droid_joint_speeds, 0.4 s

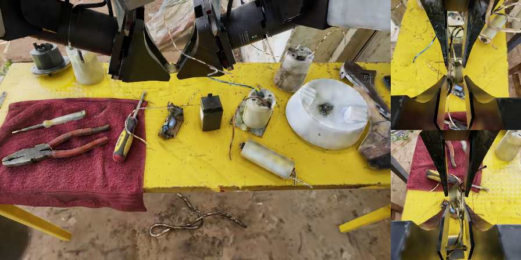R joints 26 111 88 -24 -58 -42, 365 16 170, -4 92 -38, 100 5 1, 19. L joints -18 102 77 -22 59 42, 364 49 169, 6 -92 -38, -100 -7 1, 24. Camera 37 17 479, 54 -5 -84, -5 -100 3

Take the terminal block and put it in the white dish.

[0.00, -0.01, -0.02, 0.00, -0.02, 0.00, 1.00, 0.08, -0.08, 0.05, -0.17, 0.13, 0.17, 0.49]
